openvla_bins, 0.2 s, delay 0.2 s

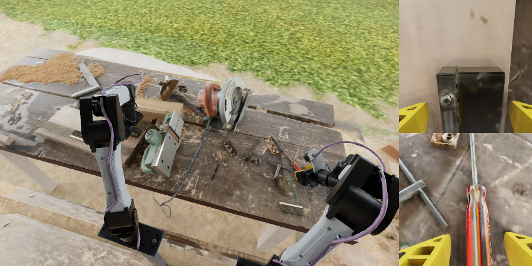R 418 154 850, -30 -5 95, 90 -34 26, 46. L -311 -11 957, -17 57 80, 36 -73 59, 69. Camera 777, 0 -63 -78

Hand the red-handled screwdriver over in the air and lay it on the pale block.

128 127 128 128 128 128 120 128 128 128 128 128 128 188
